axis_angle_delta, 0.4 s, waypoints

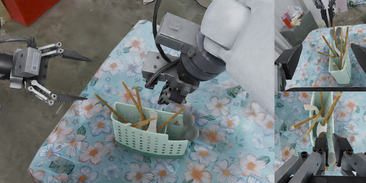R 523 -47 247, 0 35 -94, 96 27 10, 12. L 451 91 302, 54 -78 -31, -83 -42 -38, 79. Camera 159 -217 868, 47 30 -83, 54 -84 0

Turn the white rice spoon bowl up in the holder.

right position: 0.1 0.6 -3.2; rotation: -0.95 0.32 0.05 9.0; gripper: 1.9
left position: 0.0 0.0 0.0; gripper: 7.9
